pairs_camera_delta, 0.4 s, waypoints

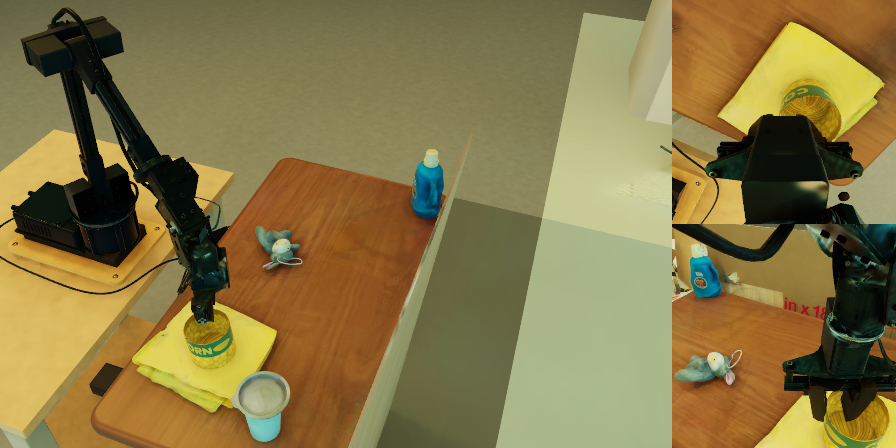R -177 112 855, -2 73 69, 15 68 -72, 20. Camera 730, 0 -74 -67

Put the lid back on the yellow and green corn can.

position x=+19 y=-10 z=-29 rotation rx=-16.1 ry=+1.8 rz=-2.3 grip=+1
